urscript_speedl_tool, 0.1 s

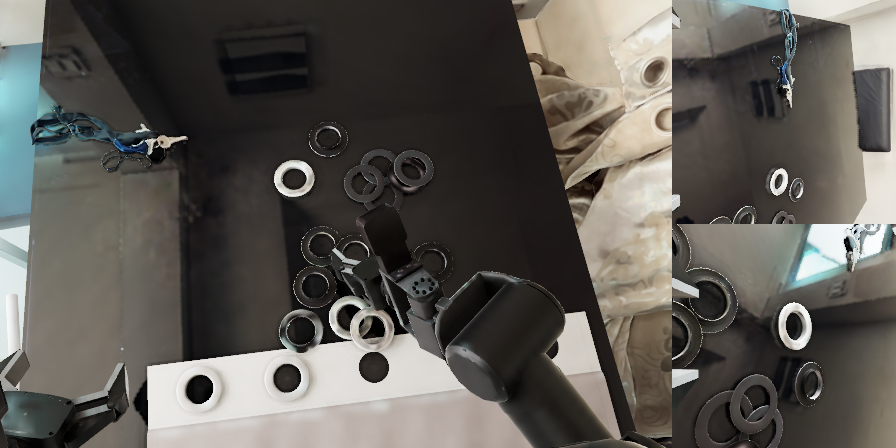R 31 797 243, -40 68 61, 85 3 53, 55. L -290 640 70, 10 58 81, 99 0 -12, 107. Camera 843, 0 94 33, 100 0 0

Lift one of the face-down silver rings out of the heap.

speedl(in_tool([-0.055, -0.005, 0.046, 0.06, -0.11, 0.07]), a=5) # right
rq_move(125) # right
speedl(in_tool([0.000, 0.000, 0.000, 0.00, 0.00, 0.00]), a=5) # left
rq_move(0) # left
